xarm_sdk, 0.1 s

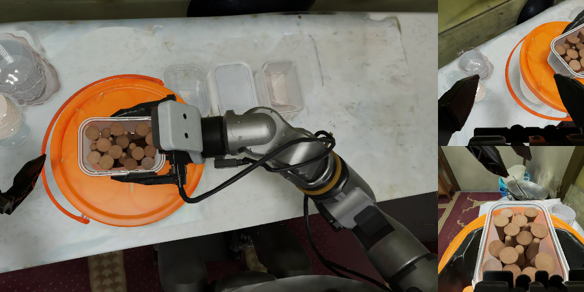R 234 223 248, -3 93 -37, 100 3 -1, 71. L 232 346 279, 69 -38 -62, -47 -88 2, 82. Camera 153 199 704, 17 -21 -96, -4 -98 21
right.set_servo_cartesian([234.1, 222.8, 248.4, -179.1, -68.5, 90.6])
right.set_gripper_position(739)
left.set_servo_cartesian([232.4, 346.3, 278.9, 178.6, -51.9, -27.1])
left.set_gripper_position(850)

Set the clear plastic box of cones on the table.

right.set_servo_cartesian([232.3, 223.5, 268.8, -178.7, -69.5, 90.6])
right.set_gripper_position(701)
left.set_servo_cartesian([232.4, 346.3, 279.0, 178.6, -51.9, -27.1])
